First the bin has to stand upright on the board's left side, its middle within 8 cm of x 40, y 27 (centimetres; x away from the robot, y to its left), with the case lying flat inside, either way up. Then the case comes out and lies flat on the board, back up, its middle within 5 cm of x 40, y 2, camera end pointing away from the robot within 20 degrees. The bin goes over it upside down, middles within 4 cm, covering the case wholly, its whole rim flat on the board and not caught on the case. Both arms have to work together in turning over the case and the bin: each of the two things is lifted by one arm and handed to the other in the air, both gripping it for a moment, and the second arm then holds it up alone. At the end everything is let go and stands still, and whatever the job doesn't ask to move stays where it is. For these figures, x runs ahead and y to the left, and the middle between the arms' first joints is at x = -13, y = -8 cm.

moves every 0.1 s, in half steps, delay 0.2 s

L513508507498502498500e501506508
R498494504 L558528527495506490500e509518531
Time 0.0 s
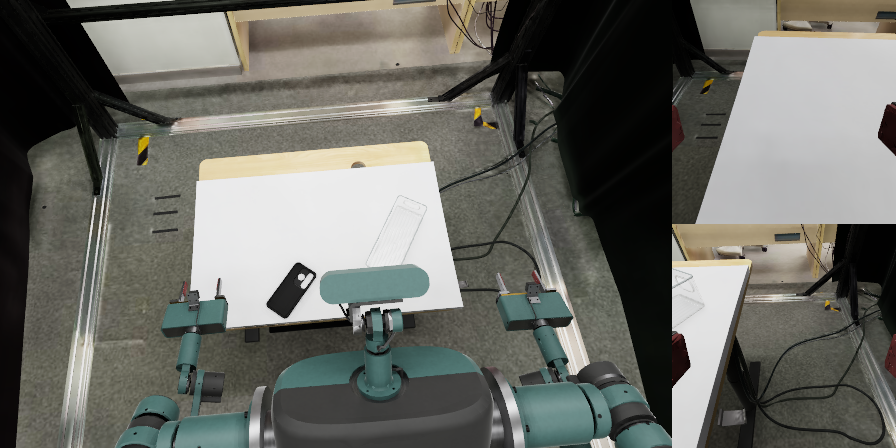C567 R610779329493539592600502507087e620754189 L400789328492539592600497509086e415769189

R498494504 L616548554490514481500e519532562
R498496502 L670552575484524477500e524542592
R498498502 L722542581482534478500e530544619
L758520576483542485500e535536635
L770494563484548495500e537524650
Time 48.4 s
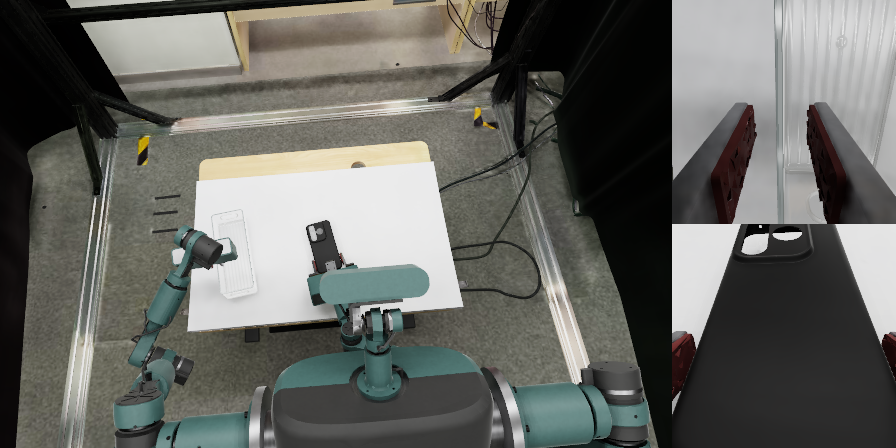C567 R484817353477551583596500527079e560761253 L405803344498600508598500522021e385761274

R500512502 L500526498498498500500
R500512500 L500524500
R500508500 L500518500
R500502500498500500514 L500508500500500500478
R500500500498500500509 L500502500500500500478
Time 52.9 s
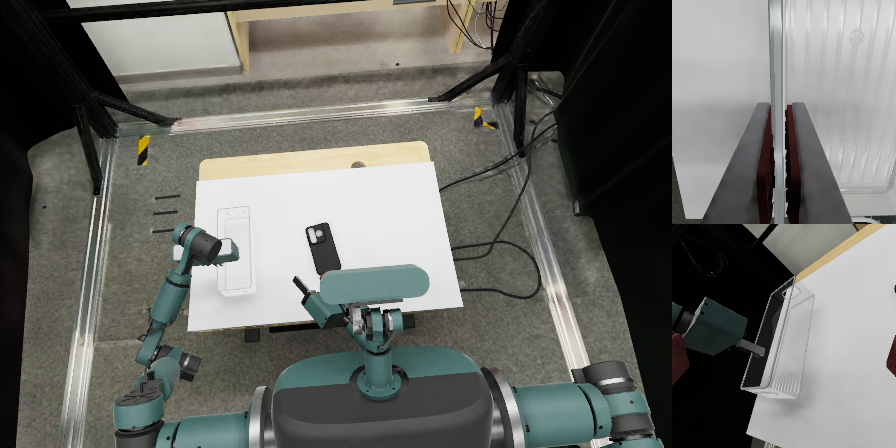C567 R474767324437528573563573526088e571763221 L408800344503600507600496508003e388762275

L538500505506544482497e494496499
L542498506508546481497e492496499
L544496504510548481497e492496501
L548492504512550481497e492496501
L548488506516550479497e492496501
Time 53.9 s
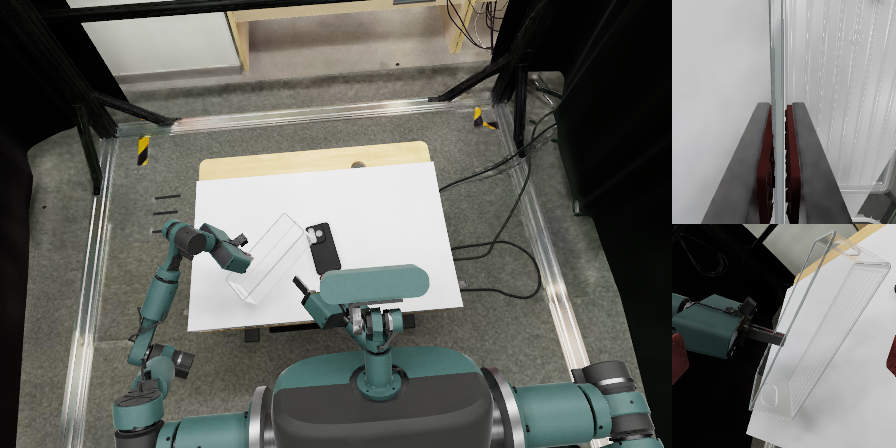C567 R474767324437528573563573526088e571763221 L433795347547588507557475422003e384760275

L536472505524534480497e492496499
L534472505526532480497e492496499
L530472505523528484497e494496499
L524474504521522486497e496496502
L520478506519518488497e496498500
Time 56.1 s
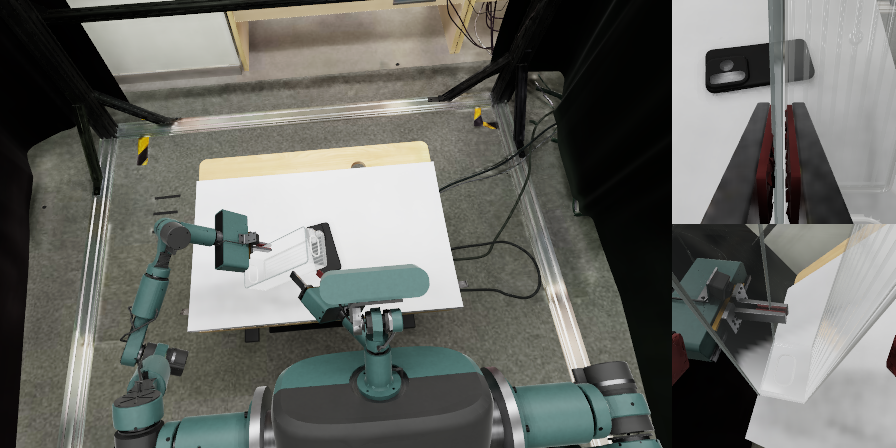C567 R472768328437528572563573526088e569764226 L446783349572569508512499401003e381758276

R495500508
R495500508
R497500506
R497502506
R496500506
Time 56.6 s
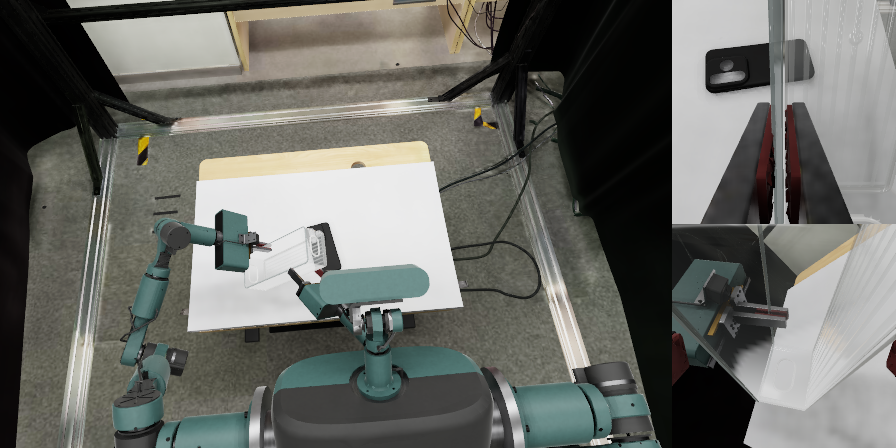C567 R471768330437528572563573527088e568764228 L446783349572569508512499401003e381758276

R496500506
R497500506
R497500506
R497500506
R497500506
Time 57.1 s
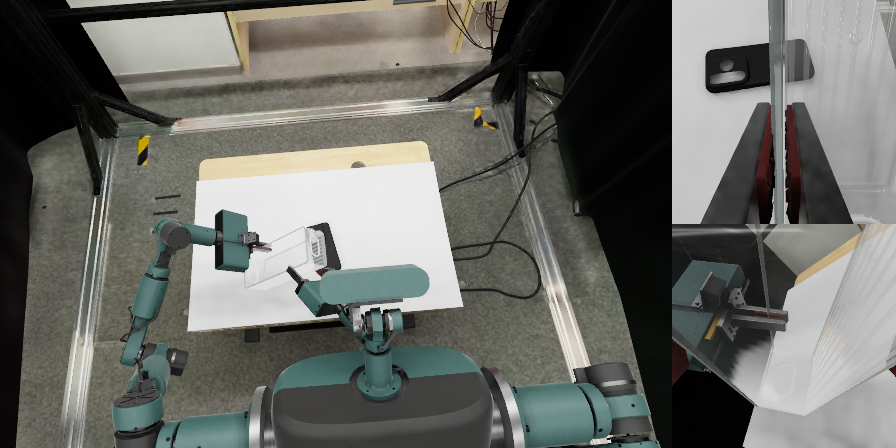C567 R470769331437528572563573527088e568764229 L446783349572569508512499401003e381758276

R496500506
R496500504
R500500502500500502460
R500500502500500502460
R500500500500500500460
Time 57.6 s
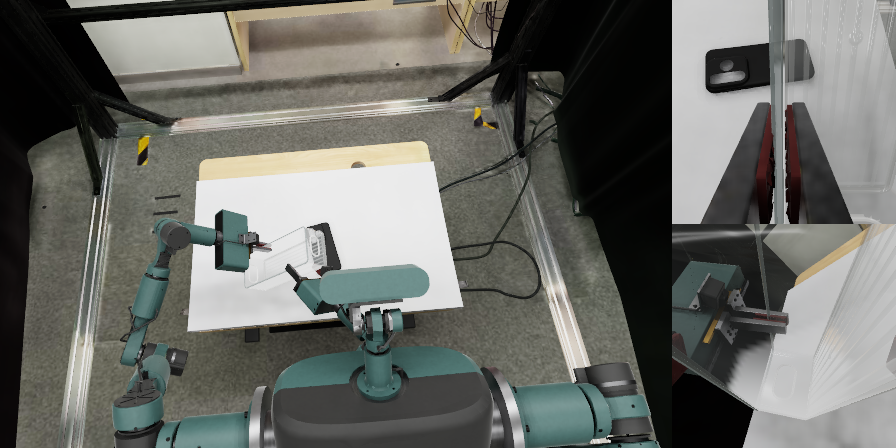C567 R469769332436528572562573527077e567764230 L446783349572569508512499401003e381758276

R500500500500500500460
R500500500500500500460
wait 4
L500500500500500500523
L500500500500500500523
L500500500500500500513
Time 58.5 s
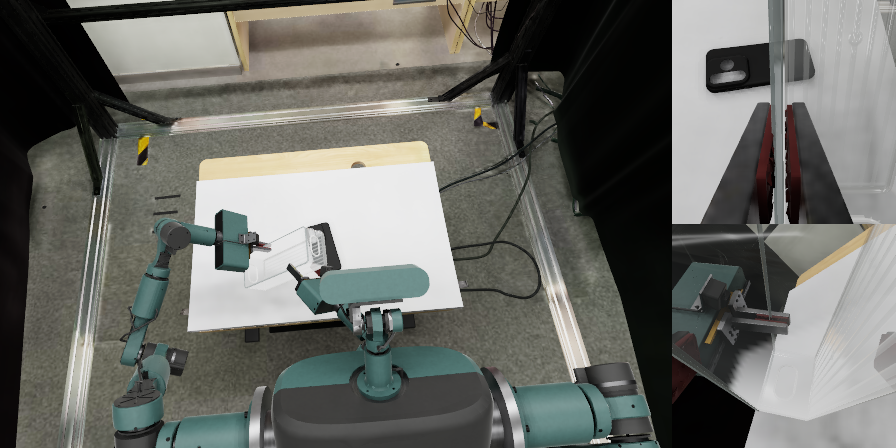C567 R469769332436528572563573527077e567764231 L446783349572569508512499401007e381758276

hold
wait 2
L492492499
L482484498
L480482498
L480482498
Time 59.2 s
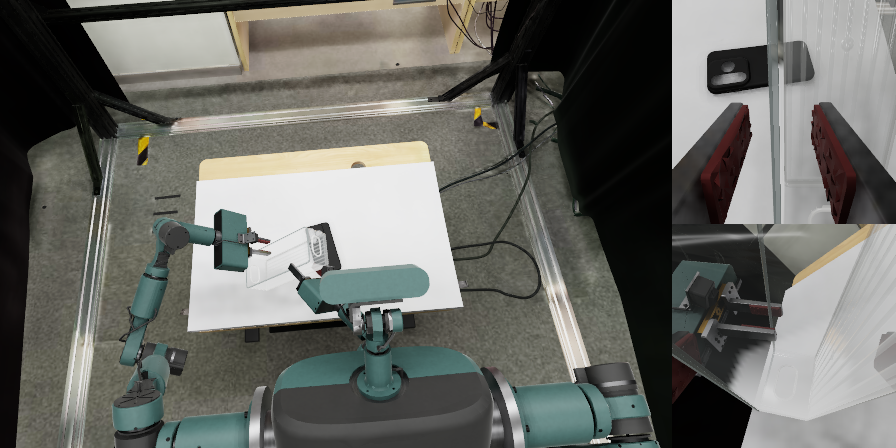C567 R470770333437529572563573526077e567764230 L444781349572569508512500401025e380757276

L480482496
L480482496
L486486499e504500500
L494494499e508504501
hold
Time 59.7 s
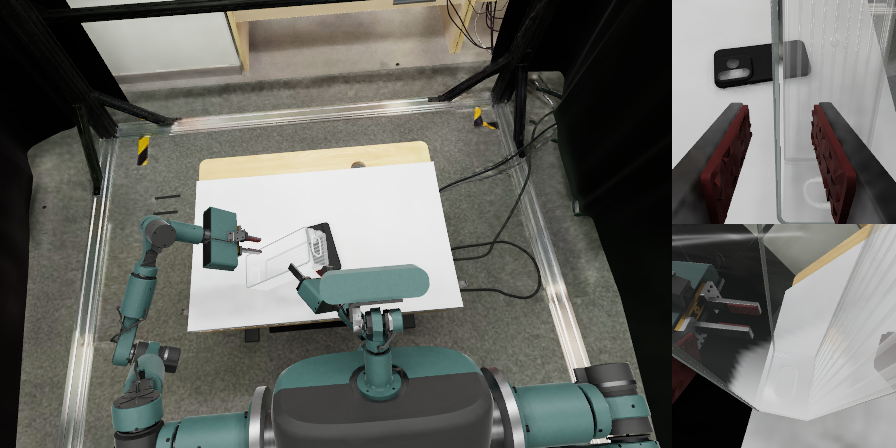C567 R470770333437529572563573526077e567764230 L440777349572569508512500401025e377755276

hold
hold
L470494499e492496499
L408476496e478486498
L368460489e468478497
L397462487e474480498
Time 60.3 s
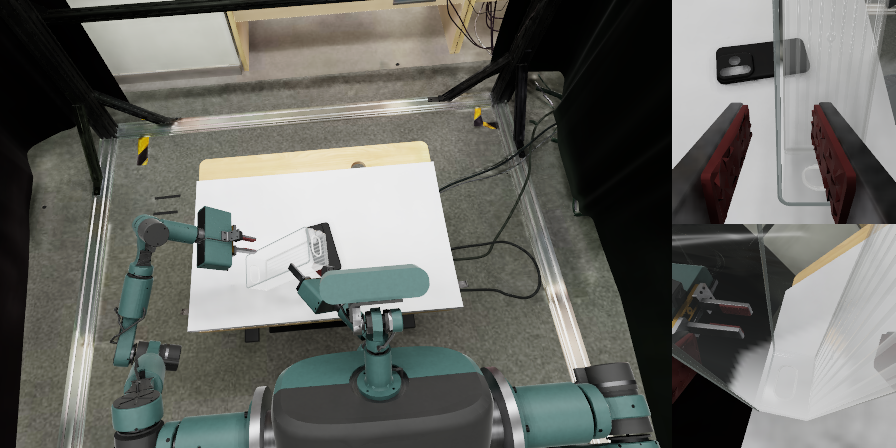C567 R470770333437529572563573526077e567764230 L434775348572569508512500401025e377755276

L456482494e490490499
L492496499
hold
hold
hold
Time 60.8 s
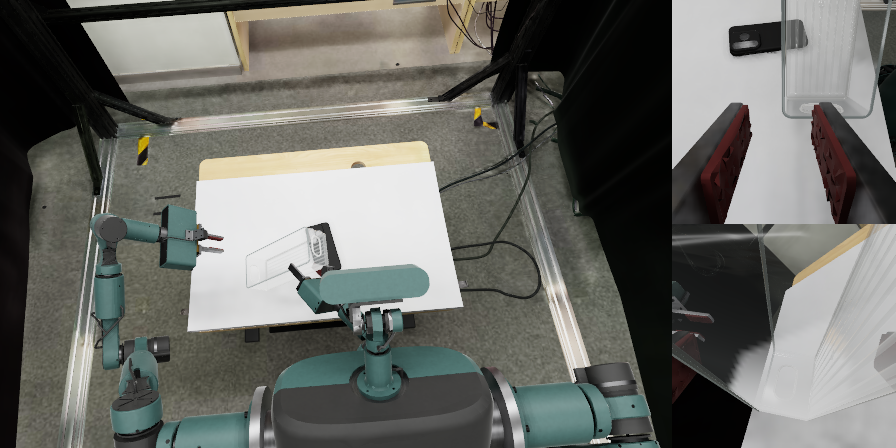C567 R470770333437529572563573526077e568765231 L417769347572569509512500401025e373752275

R502498502504500498490e502502502
R505490510515498493490e507506507
R508478519529494486490e513512515
R510470525544492478490e520516522
R510464525557490471490e528520528
R508460521567486464490e533522535
R503462512574482456490e539524541
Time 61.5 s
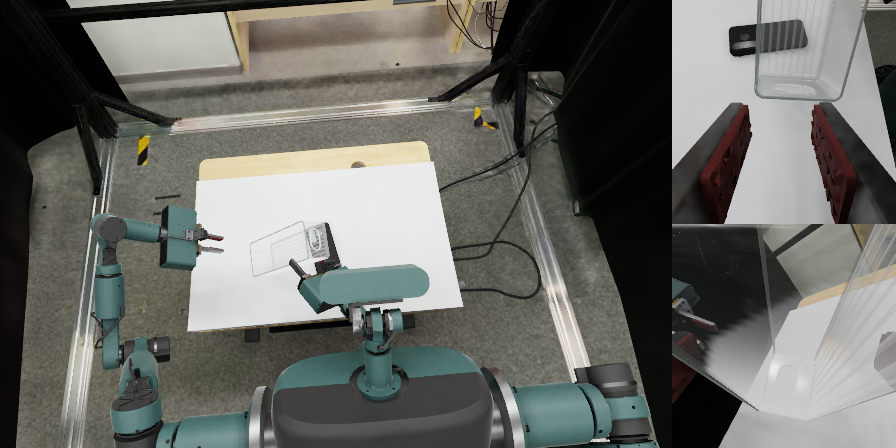C567 R471764337436517575569555547077e571767234 L417769347572569509512500401025e373752275

R498470502580480451490e542524546
R495484494585478447490e546522550
R491506487585476441490e550518554
R491528483586476435490e549516556
R497554484582474433490e551512557
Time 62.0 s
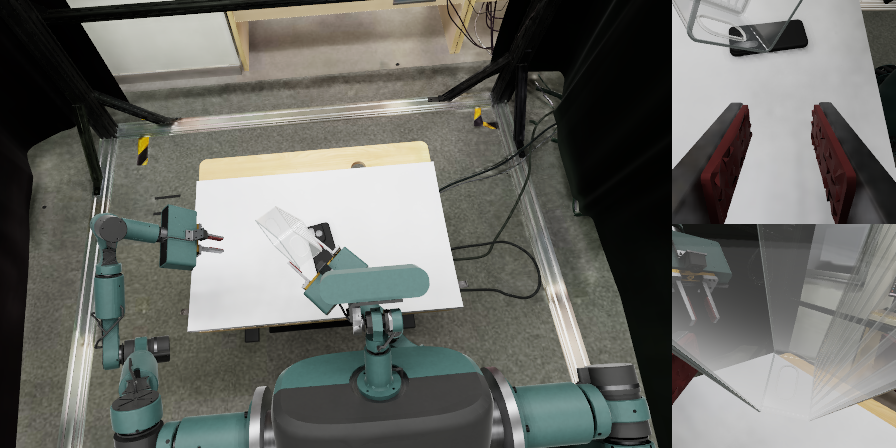C567 R469755337423494564563474573077e581773246 L417769347572569509512500401025e373752275

R507578491578474430490e552508555
R520592500572476432490e552504555
R533602511568476432490e553500557
R546606524560478435490e546498550
R555602533551482442490e541496542
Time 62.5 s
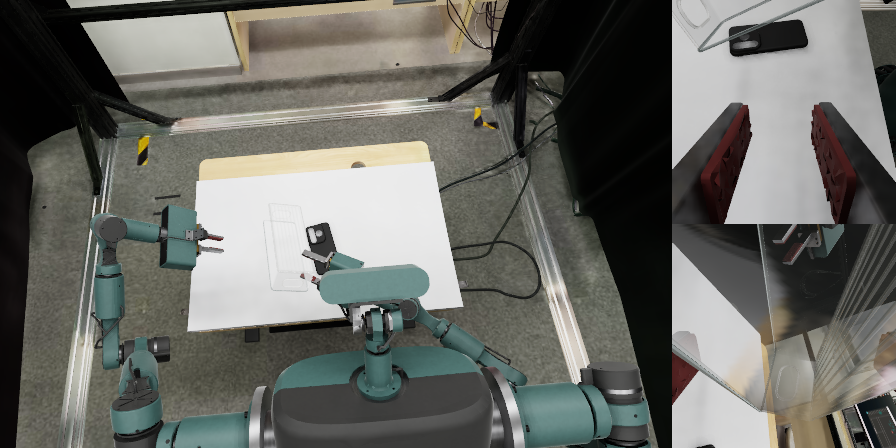C567 R471773335409509541505406533076e594775260 L417769347572569509512500401025e373752275

R559588537542486449490e535494535
R555570535532490457490e528494528
R546550530523492468490e520496520
R529528518513496483490e511498511
R509510507504498494490e506498504
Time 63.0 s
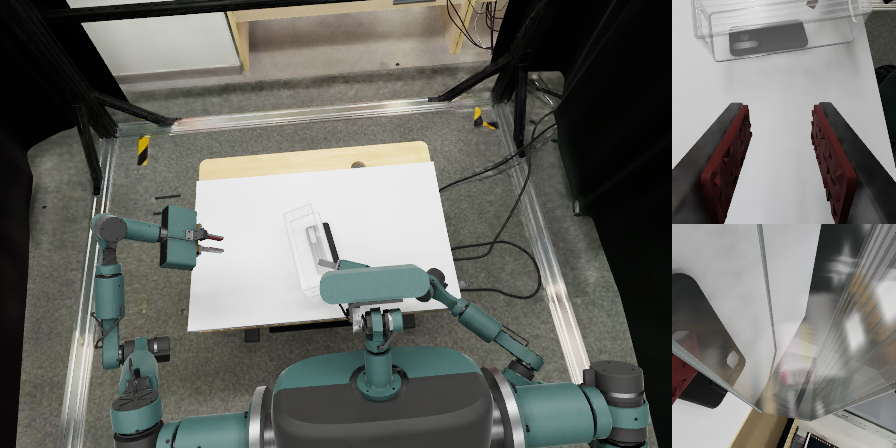C567 R487799343416540536454412489076e604774271 L417769347572569509512500401025e373752275

hold
hold
hold
hold
R500512502
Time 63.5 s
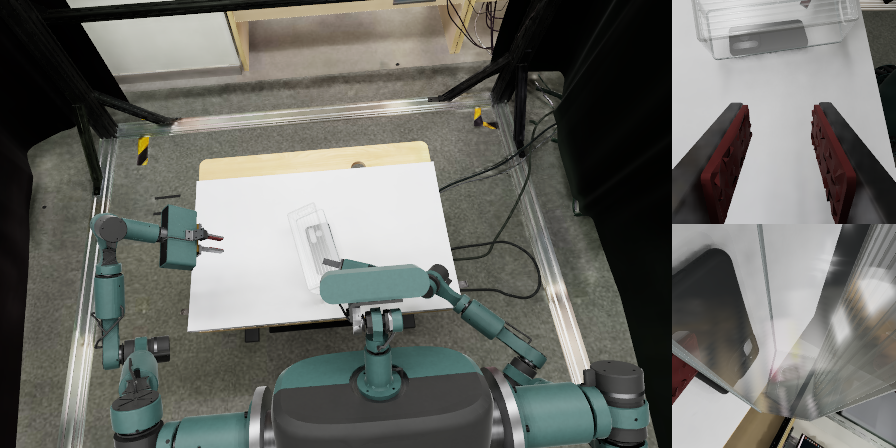C567 R488800344417541537451414487076e605774272 L417769347572569509512500401025e373752275

R500524502
R502528500
R500528500500502500490
R500526500
R512512503
R524504506
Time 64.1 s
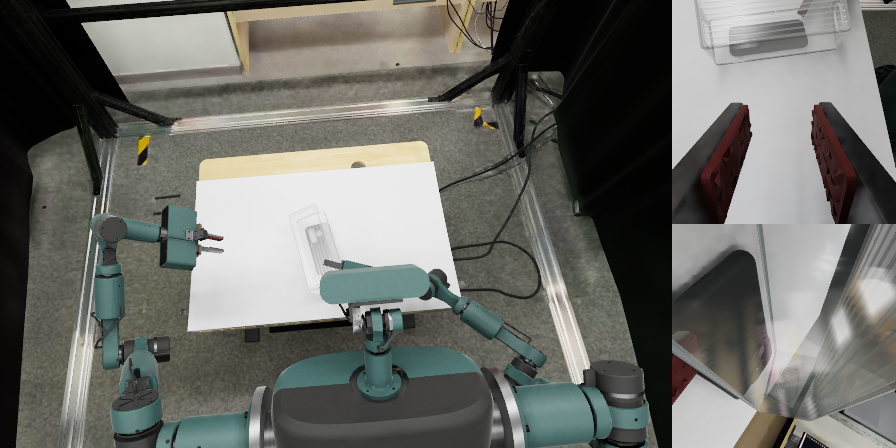C567 R488806345417541538452413487076e606774272 L417769347572569509512500401025e373752275

R522500506
R512502503
R504502502e507498509
R500500500498500500514
R500500500500500500511
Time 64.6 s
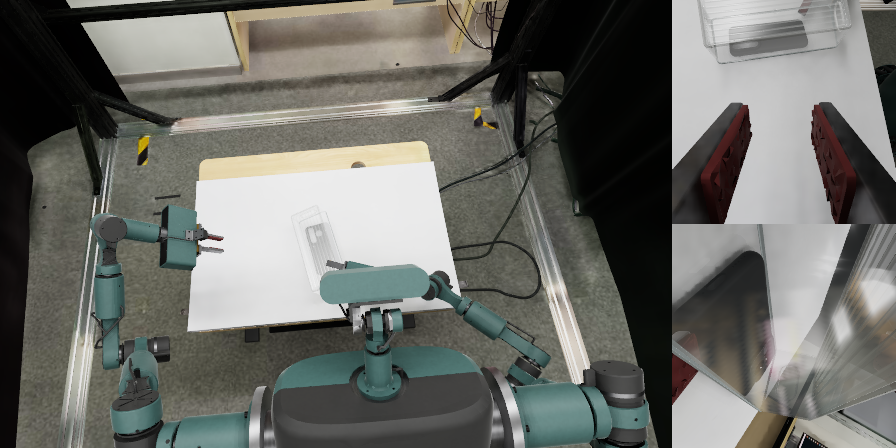C567 R491806345416540537452413487076e608774272 L417769347572569509512500401025e373752275

R500500500500500500508
hold
hold
hold
R512498503
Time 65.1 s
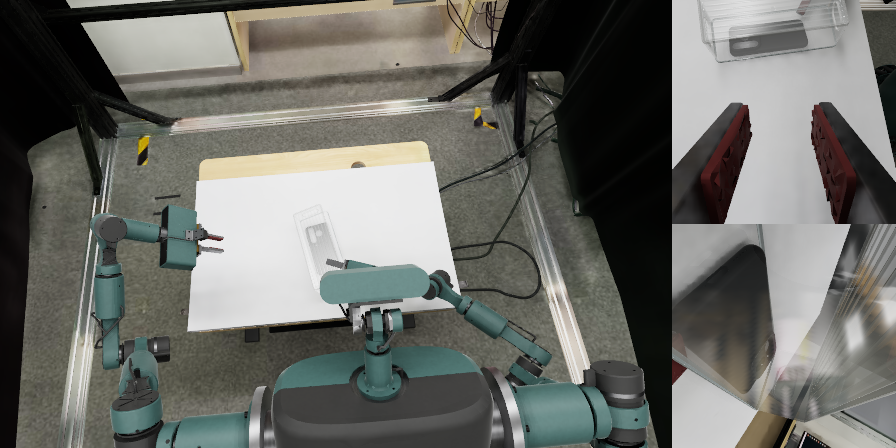C567 R491806345416540538452413487088e609773273 L417769347572569509512500401025e373752275

R524494506
R525494508
R523494508
R524494506
R522494506
R516496503
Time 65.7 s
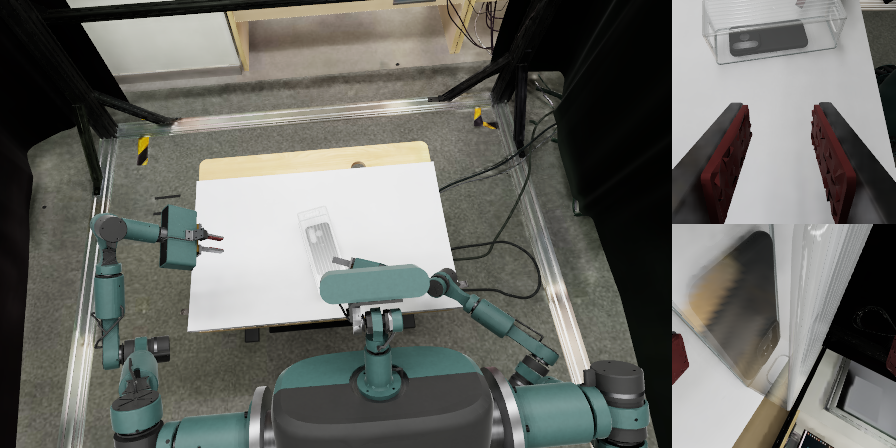C567 R497804347416540537453413487088e613773274 L417769347572569509512500401025e373752275

R514488503
R516482505e519496508
R518480506
R518478506
R518480506
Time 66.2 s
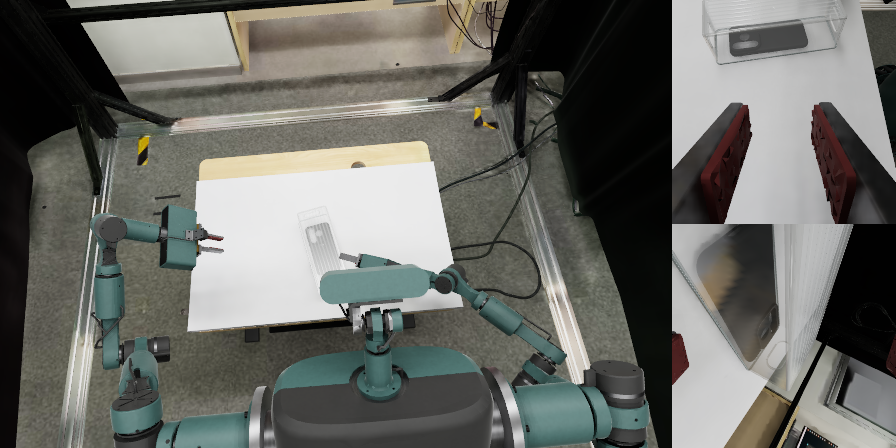C567 R501800349416540538453413487088e617772274 L417769347572569509512500401025e373752275

R518480504
R512486503
R504496502e493504489
Re491506489
hold
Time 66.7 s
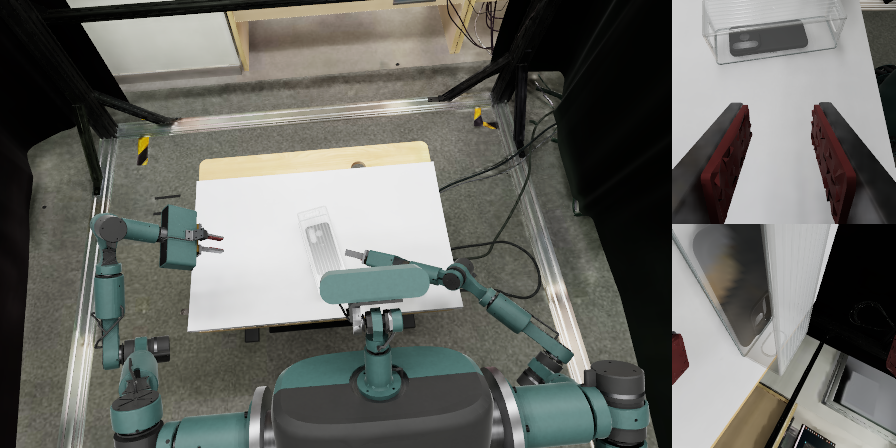C567 R505796349416540537452413487088e620772275 L417769347572569509512500401025e373752275

hold
hold
hold
hold
hold
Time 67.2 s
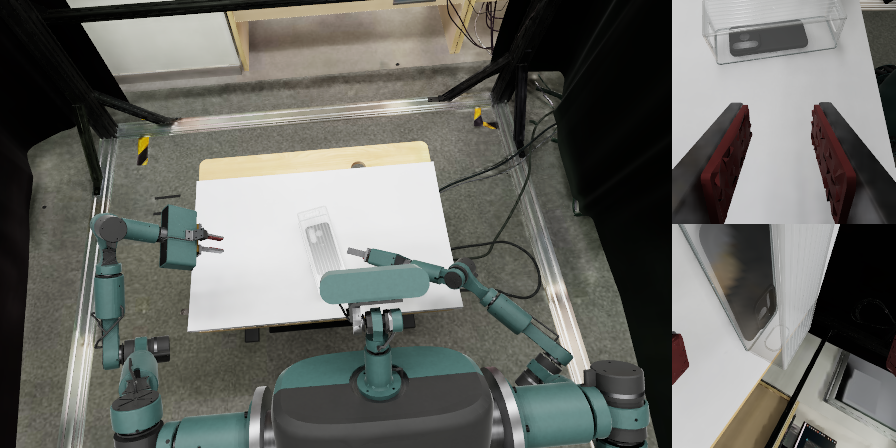C567 R506796350417540538452413487088e620772274 L417769347572569509512500401025e373752275

hold
hold
hold
hold
hold
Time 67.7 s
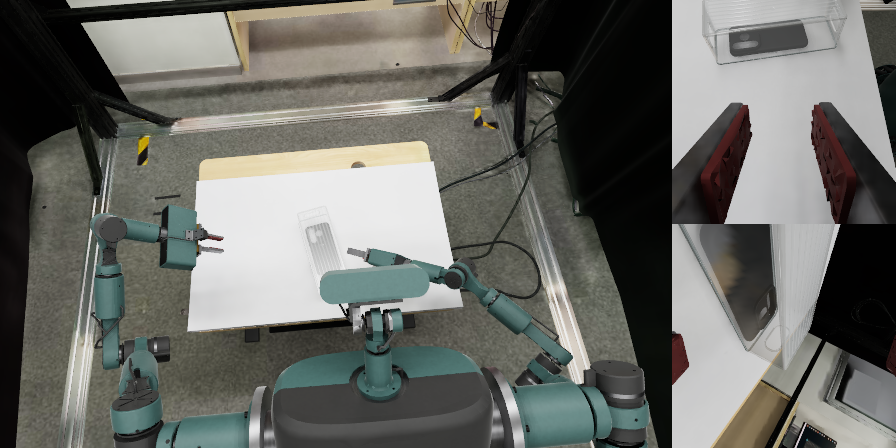C567 R506796350417540538452413487088e620772274 L417769347572569509512500401025e373752275

hold
hold
hold
hold
hold
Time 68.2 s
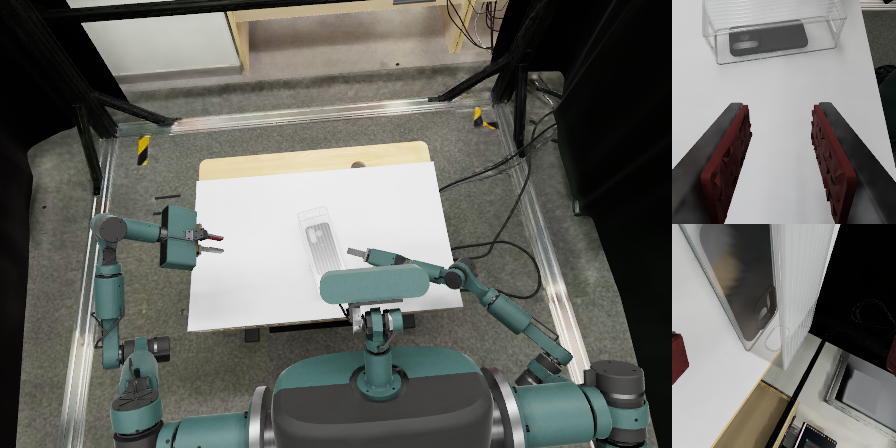C567 R506796350417540538452413487088e620772274 L417769347572569509512500401025e373752275

done
